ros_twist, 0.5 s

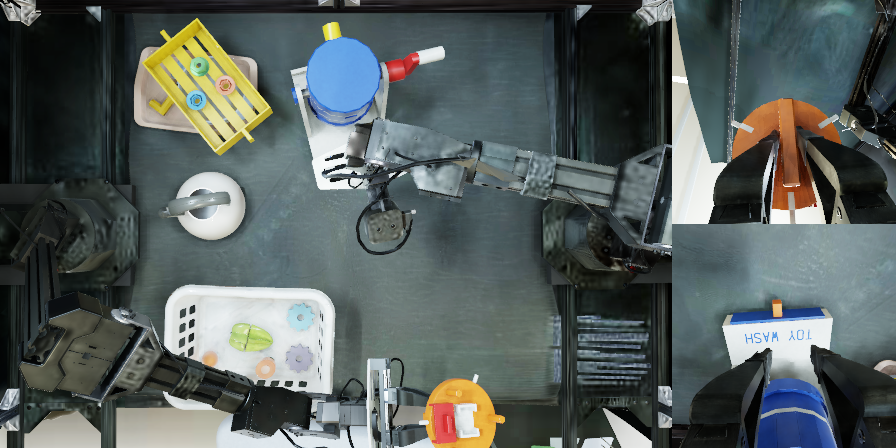R 107 -27 136, -1 6 -100, -22 97 6, 28. L -240 -139 256, 10 -95 28, 97 3 -26, 12. Camera 8 16 870, 1 -1 -100, 0 -100 1

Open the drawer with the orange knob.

right_twist: {linear: {x: 0.011, y: 0.004, z: -0.071}, angular: {x: -0.02, y: -0.02, z: 0.01}}
right_gripper: {position: 0.030}
left_twist: {linear: {x: 0.000, y: 0.000, z: 0.000}, angular: {x: 0.00, y: 0.00, z: 0.00}}
left_gripper: {position: 0.000}
